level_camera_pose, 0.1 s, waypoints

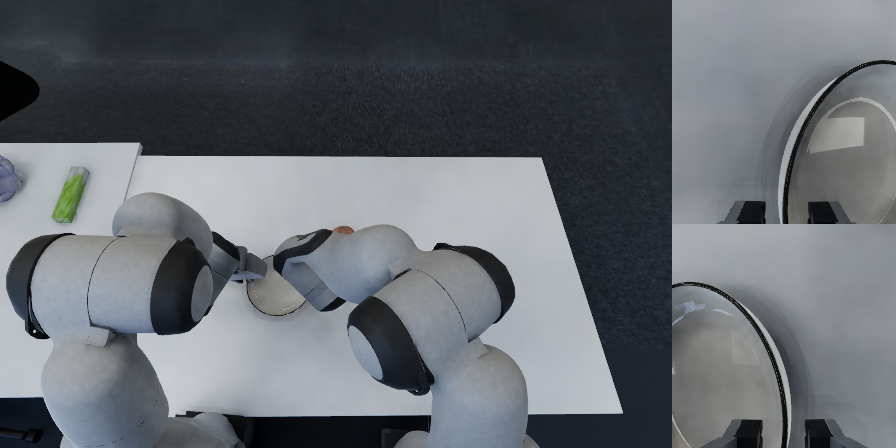R -45 1018 352, -40 92 3, 91 40 -7, 21. L -234 1019 368, 41 91 -3, 91 -41 -7, 21. Camera 1070, 2 88 47, 100 -2 0
R489754338460592503591540493021 L441755342541591497591459493021

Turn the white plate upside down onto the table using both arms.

R487757338459591503591541494024 L443758342541591497591459493024
